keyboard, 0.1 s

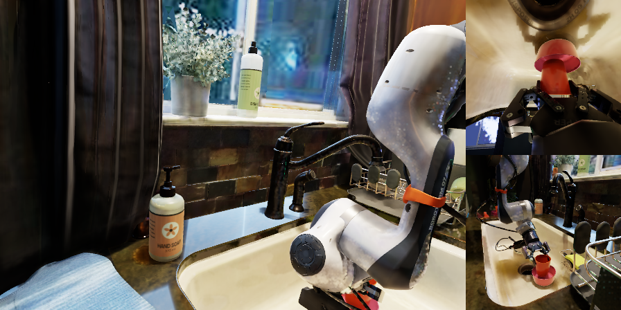R 368 440 577, 64 56 53, -66 3 75, 72. Camera 318, 2 20 98, 100 -8 0

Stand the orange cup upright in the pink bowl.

> f3 x40
